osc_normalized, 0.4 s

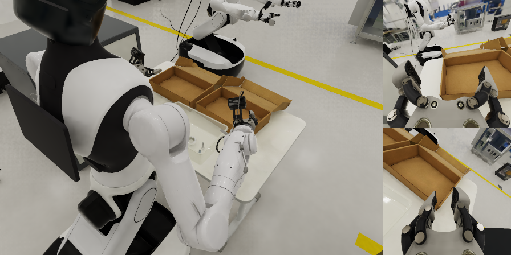R 464 -277 171, 88 36 -29, 45 -84 31, 33. L 529 323 187, 100 -8 5, -7 -98 -17, 126. Camera -307 -582 879, 57 44 -69, 61 -79 0

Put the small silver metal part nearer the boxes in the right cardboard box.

[-0.184, 0.141, -0.048, -0.247, 0.263, 0.279, 0.52, 0.000, 0.000, 0.000, 0.000, 0.000, 0.000, -1.00]
